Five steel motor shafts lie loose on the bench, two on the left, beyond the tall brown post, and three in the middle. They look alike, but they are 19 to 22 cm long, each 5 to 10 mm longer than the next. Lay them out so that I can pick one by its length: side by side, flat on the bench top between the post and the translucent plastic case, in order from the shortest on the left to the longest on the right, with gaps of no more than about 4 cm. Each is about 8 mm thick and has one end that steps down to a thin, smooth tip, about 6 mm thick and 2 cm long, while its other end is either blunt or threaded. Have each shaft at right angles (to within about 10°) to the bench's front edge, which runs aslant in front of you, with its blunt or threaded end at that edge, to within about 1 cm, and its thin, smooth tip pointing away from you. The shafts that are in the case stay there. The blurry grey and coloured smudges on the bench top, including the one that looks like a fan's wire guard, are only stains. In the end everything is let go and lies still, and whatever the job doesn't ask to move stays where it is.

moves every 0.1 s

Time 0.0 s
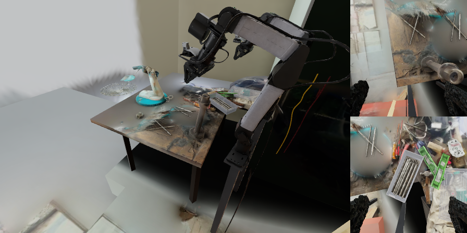C533 R606554515463587532565499576094 L515553410463587533563498577094

R485502499499500500460 L491504510499501499460
R471504498498500499460 L482507520498502498460
R460510499498501499460 L475514526498503498460
R458511503499503500479 L473517529499503500479
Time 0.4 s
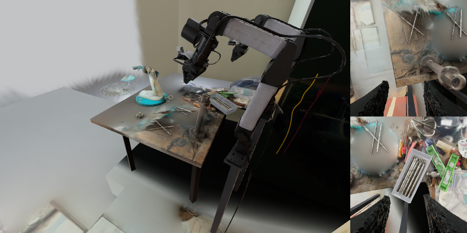C533 R596558513465590526561501579040 L511558415468590531565497576040

R460510505501505501489 L474517528500503501489
R472505506502506502500 L481512521
R471509506502506501500 L481518521499502500500
R469513506501506501500 L481523521499503500500
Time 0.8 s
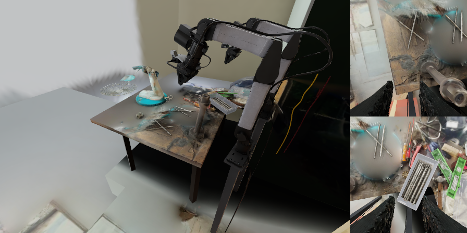C533 R586562513466590526563501578035 L505563422469590531567497574035

R463520504500504500500 L479529525498504499500
R470518505500504500500 L483525520498503499500
R471519505500504500500 L482524521498503499500
R469520505500504500500 L481525522498504500500
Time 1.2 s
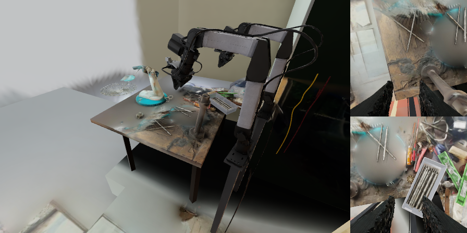C533 R578567513467591525563502577035 L500571427472591530568497573035

R464524503500504500500 L479530524498504499500
R470521503500503500500 L483525520498504500500
R471521504500504500500 L484526520498504500500
R470521504500504500500 L483526522498505501500
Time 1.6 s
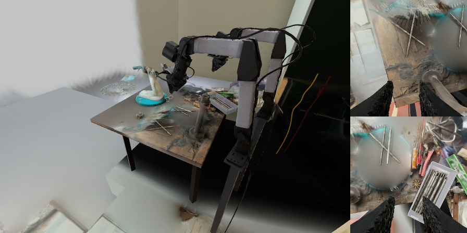C533 R567575512468592523564503577035 L494580433475592528570497572035

R464526503499503500500 L481531525497506500500
R470520503 L484527521497505500500
R468517504500503501500 L483524521497505502500
R465513504501503503500 L480520523498506504500
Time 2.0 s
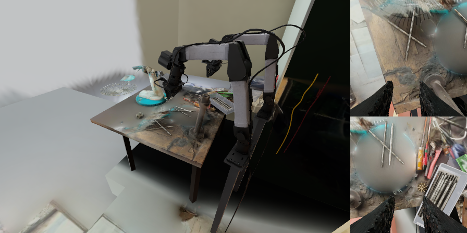C533 R559585512471594520565504576035 L490591439478594525572498570035

R459517503501503503500 L477523527497506504500
R467515502501502502500 L480519523497506503500
R467515503500502502500 L481521522497506503500
R465513504499502503500 L482521522497506503500
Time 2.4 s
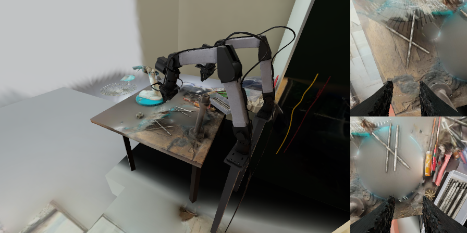C533 R549592512472594518565505576035 L484599445478595523574500567035

R458515504498502504500 L479525526497506504500
R466514501498501504500 L483522522497505503500
R467518499497501503500 L486525519497506502500
R465519498496500503500 L486526517497506501500
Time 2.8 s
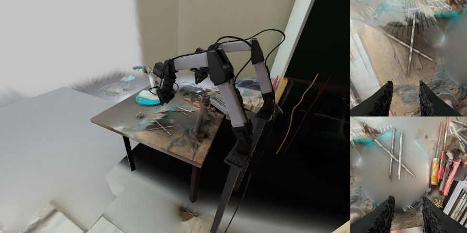C533 R540598513471594518566506575035 L480608450479595521576503565035

R457521498496500504500 L484531519497506501500
R465519496496500504500 L488527517498506500500
R469523494495500503500 L494527511499505498500
R470524494495500502500 L497525507500505497500
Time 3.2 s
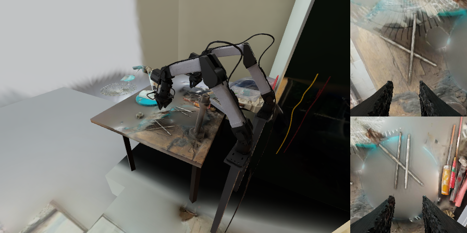C533 R531606513470594515565508575035 L477617453481596519578503563035

R465527496496500503500 L496525506501505497500
R473524495496500502500 L497523505501505496500
R483526494497501499500 L500521505502504496500
R489523495499501499500 L501516504502503497500
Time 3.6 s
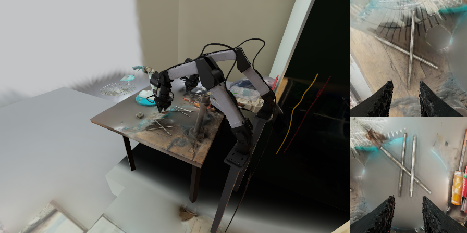C533 R525615513471595513566510575035 L476622454483597519579502561035

R490521496500502499500 L500513503502503498500
R492521496501502498500 L502515501502503497500
R495522497501502497500 L504517499501503496500
R497519499501502497500 L504516498500502496500
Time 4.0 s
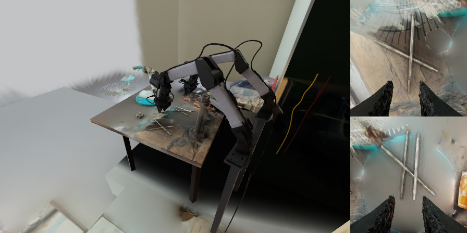C533 R523620511472595512566509575035 L476623455482596521579502561035

R498516502502502498500 L504514499500502496500
R498514502 L504513499500502496500
R499516502 L504513498500502496500
R501520501501501497500 L504513498500502496500
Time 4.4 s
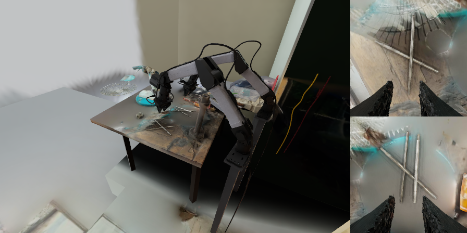C533 R522621511472595514566509574035 L475623455481596521579502561035

R502521500501501497500 L505513498500502496500
R502519500501501497500 L505513498500502496500
R502517500501501497500 L505513498500502496500
R502514500501501497500 L505512498500502496500
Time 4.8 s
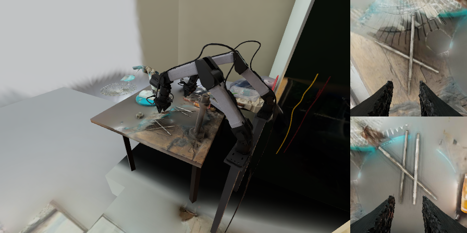C533 R522623511472595514566509574035 L476624455481596521579502561035

R502513499501501497500 L505511498500502496500
R503513499501501497500 L505511498500502496500
R503513499501501496500 L505511498500502496500
R503513499501501496500 L505511498500502496500
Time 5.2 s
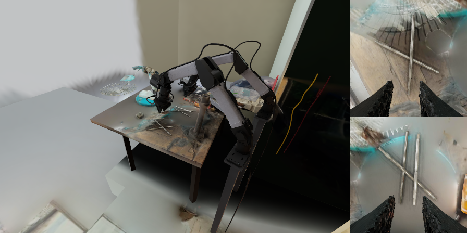C533 R522623512471595514566509574035 L475624455481596521579502561035

R503512499501501497500 L505511498500502496500
R503512499500501497500 L505511498500502496500
R503512499500501497500 L504510498499502496500
R503511499500501497500 L503508498499502497500
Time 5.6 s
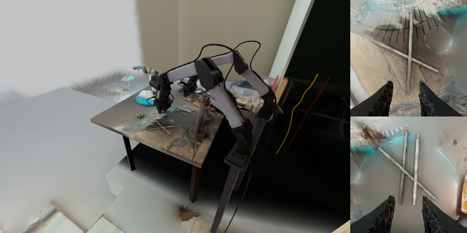C533 R522623511472595514566509574035 L476626455484596521580500560035

R503511499500501497500 L502505499
R503511499500501497500
R503511499500501497500
R503511499500501497500
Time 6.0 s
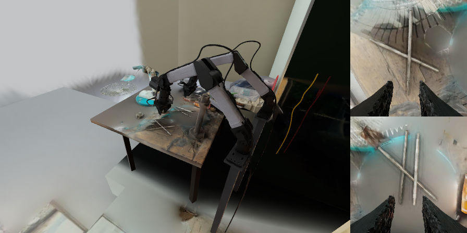C533 R522624511472595514566509574035 L476627455485596521580500559035

R503511499500501497500
R502508499
R502504500
hold
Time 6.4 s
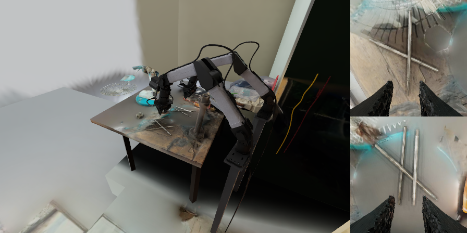C533 R522626511474595514567508574035 L477627455485596521581499559034

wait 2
L500498500
L500498500
R494508510500500500500 L494506510499499502489
R488516519499500502500 L489515520499499504489
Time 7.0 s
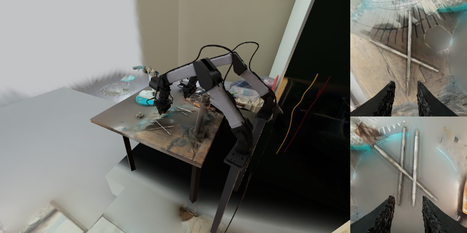C533 R521628512474595514567507574035 L476628456485597521581499559027

R484527525498500503500 L487527524498499506494
R486533526498500504500 L489535524496498507500
R484532527498499506500 L489536526496497509500
R484517518498498507500 L487521522499497510500
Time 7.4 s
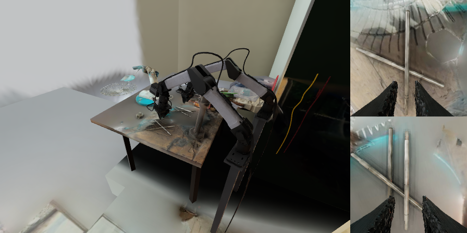C533 R520641519476596514570507571035 L475641461485597517581502558024

R483517510499497507500 L487520516501497508500
R484517505500497507500 L487520510502497507500
R485521504501498506500 L489526508502498505500
R489519503500498504500 L492523506501498504500
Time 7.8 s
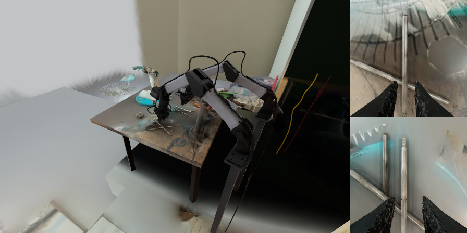C533 R518647521474595515570508571035 L473647463483597518581504558024

R494520500500498502500 L495521503501498503500
R495517498501498501500 L495516502502499502500
R495515498 L496515501
R497515497501499501500 L499518499
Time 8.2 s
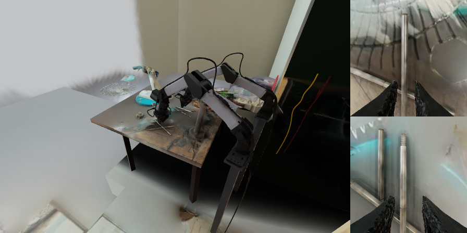C533 R517653521473595515570508571035 L473652464482597518581504558024

R499516497 L501518498501499500500
R499513498 L501515499
R499512499501500500500 L499513500
R499511500 L499513500
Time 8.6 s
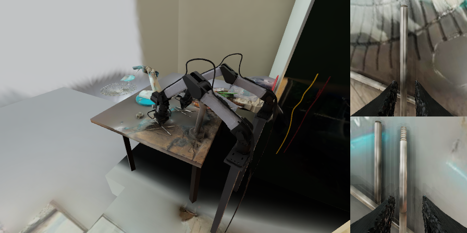C533 R517656521474595516569507572035 L473655463483597518581503558024

R499512500 L500514500
R499513500 L500514500
R500510500 L500512500
R500508499 L500509500
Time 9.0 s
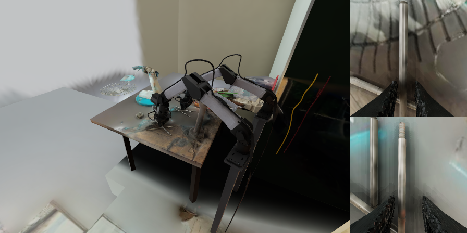C533 R517658521474595516569507572035 L473658463483597518581503558024

R499505499 L500507500
R500505499 L500506500
R500505499 L500506500
R500505499 L500506500
R500505499 L501506500
R500505499 L501506499
R500505499 L501506499
R500505499 L500506499
R500505499 L500505500
R500505499 L500505500
R500505499 L500505500
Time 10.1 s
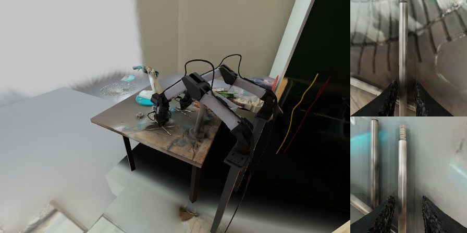C533 R517658521473595517569507572035 L473658463483597519581503558024

R501505499 L500505500
R502504499 L500505500
R502504499 L500505500
R503505498 L500505500
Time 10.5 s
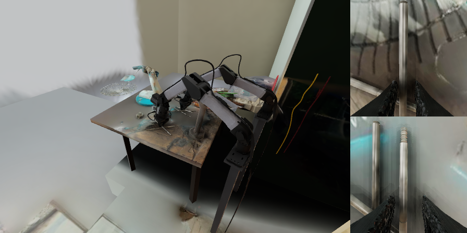C533 R516658521473595517569507572035 L473658463483597519581503558024

R503504498 L500505500
R503505498 L501505499
R503507498499499498490 L501505499
R503509498499499498490 L501504499
R503508498499499499470 L501504500
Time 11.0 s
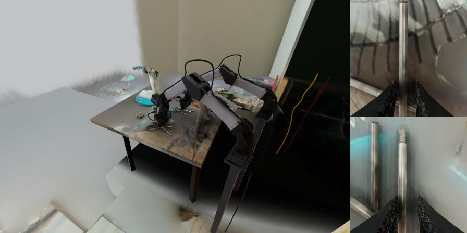C533 R517658521473595518570506572017 L473658463483597519581503558024

R503508497499499499475 L500504500
R503508497498499499492 L500504500
R503507496498499498494 L500504500
R503507496498499498494 L500504500
R503508496498499498494 L500504500
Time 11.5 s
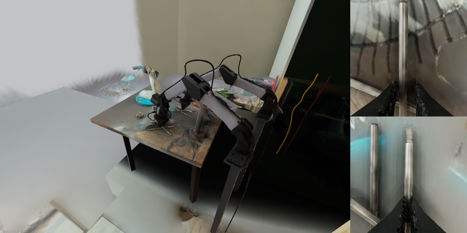C533 R516658522473594518570506572007 L473658463482597519581503558024

R503490496 L501503500
R503472496 L501503499
R504458496 L502503498
R502444496 L502503498
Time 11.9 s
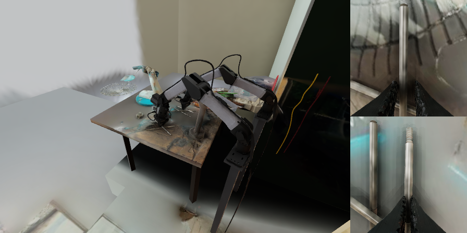C533 R517658521475595518570505572007 L472658464482596520581503558024

R503429494499500500494 L502503498
R502415493500502502494 L503503498
R497419496501502505494 L503503498
R493428499502501506494 L502503498
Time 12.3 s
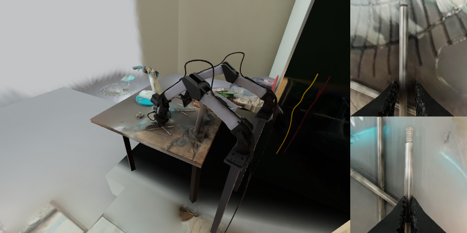C533 R520649519478596516570504571007 L472658464482596520581503558024

R499439496503509506494 L502503497
R507445490503516504494 L503503498
R513445484504523504494 L503503498
R512443482505526506494 L503503498
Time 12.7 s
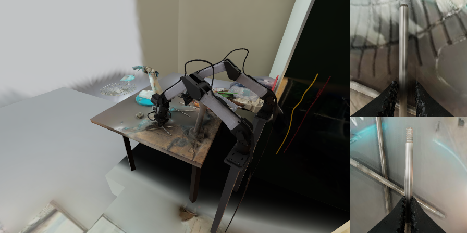C533 R523645514483597519579502561007 L472658464482596520581503558024

R511445482505528508494 L503503497
R512449485504529508494 L503503497
R512455487504530508494 L503503497
R512459487504531508494 L503503497
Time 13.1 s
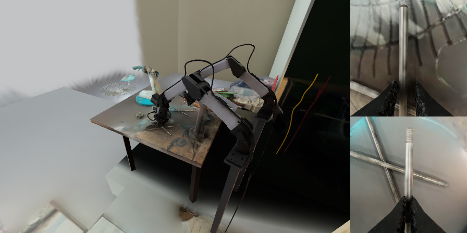C533 R528641506488596526592501539007 L472658464482596520581503558024

R514463486504531507494 L503503497
R515464484504531506494 L503503497
R516466484503531505494 L503503497
R519469485503531503494 L503503497
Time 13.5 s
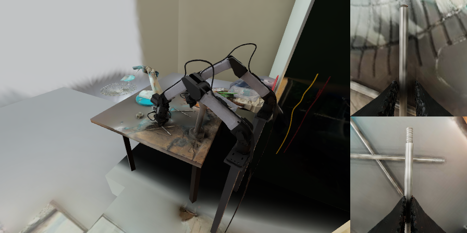C533 R530641500492595530599503515007 L472658464482596520581503558024

R521472485502531502494 L503503497
R523477486502531501494 L503503497
R522482486501530499494 L503503497
R522488486501530498494 L503503497
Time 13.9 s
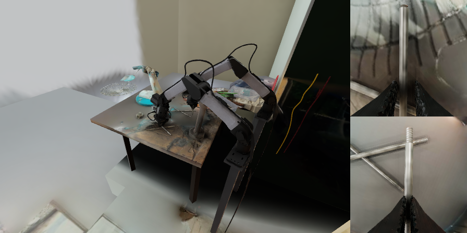C533 R534641493500595531599505484007 L472658464482596520581503558024

R521495488500530497494 L503503497
R519503490500530496494 L503503497
R522515493502526492494 L503503497
R525519495504520490494 L503503497
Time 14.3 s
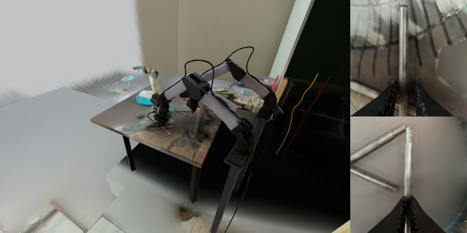C533 R537647489509595530591505458007 L472658464482596520581503558024

R525515496505515490494 L503503497
R522508499506509491494 L503503497
R518501502506505493494 L503503497
R516499504506502493494 L503503497
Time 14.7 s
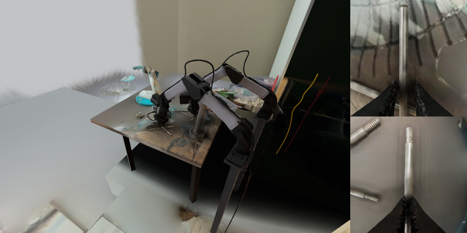C533 R540654488516593532587503450007 L472658464482596520581503558024

R516500504505500493494 L503503497
R517502504504500493494 L503503497
R515501503503500493494 L503503497
R511500503503500495494 L503503497
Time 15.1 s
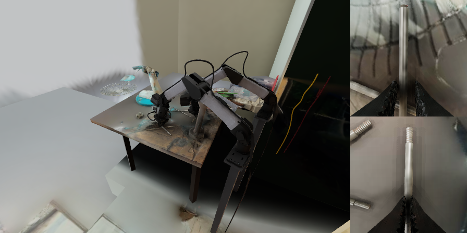C533 R543656488518592534587501450007 L472658464482596520581503558024

R509500503503500496494 L503503497
R508500503502499496494 L503503497
R509500503502499496494 L503503497
R509498503502499495494 L503503497
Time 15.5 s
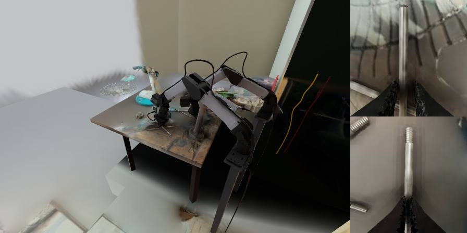C533 R542658488518592534587502450007 L472658464482596520581503558024

R510496503502499495494 L503503497
R509495503502499495494 L503503497
R509495503502500495494 L503503497
R509495503502500495494 L503503497
R509495503501500495494 L503503497
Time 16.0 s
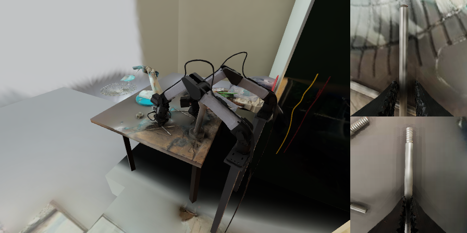C533 R542658488518592535587502450007 L472658464482596520581503558024

R509495503501500495494 L503503497
R509495502501500495494 L503503497
R509495502501500495494 L503503497
R509495503501500495494 L503503497
R509495503501500495494 L503503497
R509495502501500495494 L503503497
R509495502501500495494 L503503497
R509497502501500495494 L503503497
R509499502501500495494 L503503497
R509499503501500495515 L503503497
R509498503501500495515 L503503497
R509496502501500495512 L503503497
R510493502500500495500 L503503497
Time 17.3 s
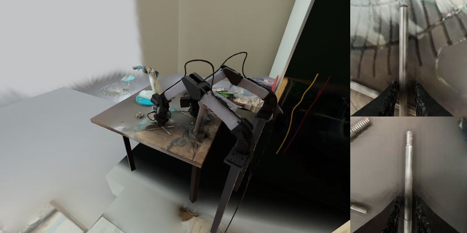C533 R542658488518592536587502450021 L472658464482596520581503558024

R509482501499500496500 L503503497
R509471501499500496500 L503503497
R508461500492500500500 L503503497
R506451499486500503500 L503503497
R503441496481499507500 L503503497
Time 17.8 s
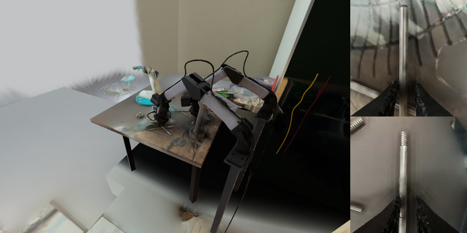C533 R544656487518594530587500450021 L472658464482596520581503558024

R497434498479499511500 L503503497
R498445497481477503513 L503503497
R499461495484454496513 L503503497
R503475493486435490507 L503503497
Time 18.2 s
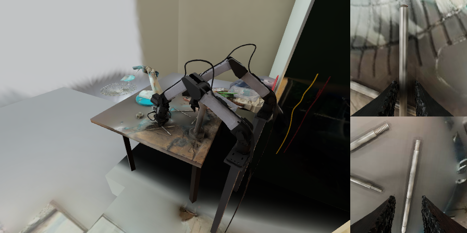C533 R542646489510598519595497469033 L472658464482596520581503558024

R505479493488426487500 L503503497
R505478495489422487500 L503503497
R504478497490420487500 L503503497
R504478497490419487500 L503503497
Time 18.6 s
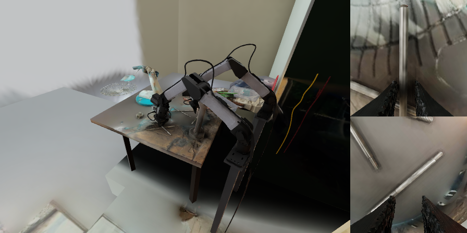C533 R542646488510598517590484540033 L472658464482596520581503558024

R504477497490419487500 L503503497
R504477497490418487500 L503503497
R504477497490418487500 L503503497
R504477497490418487500 L503503497
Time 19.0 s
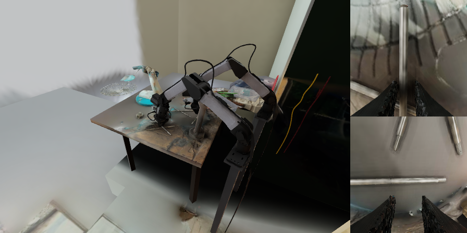C533 R542646489511598516534481592033 L472658464482596520581503558024

R503477497490418487500 L503503497
R503477497490418487500 L503503497
R502476497490418487500 L503503497
R502476497490418487500 L503503497
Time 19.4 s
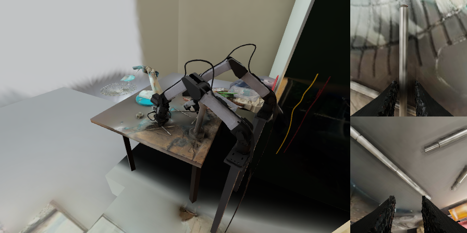C533 R542646489511598517468488594033 L472658464482596520581503558024

R503476497490418487500 L503503497
R502484496485440496500 L503503497
R501492496480462503500 L503503497
R498499494476479509500 L503503497
